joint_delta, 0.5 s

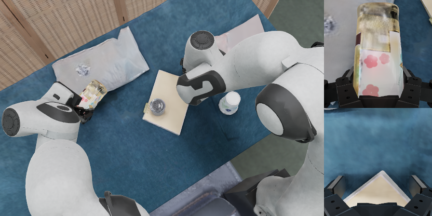R joints 1 25 -1 -134 0 161 48, 513 -249 12, 1 -1 -100, -100 4 -1, 85. L joints -6 22 3 -120 -52 144 62, 609 147 124, 18 -46 -87, -93 -36 0, 54. Camera 193 91 1124, 25 -16 -95, -54 -84 0

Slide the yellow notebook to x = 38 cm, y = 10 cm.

R563484505484499489568500 L500503500502500500500476
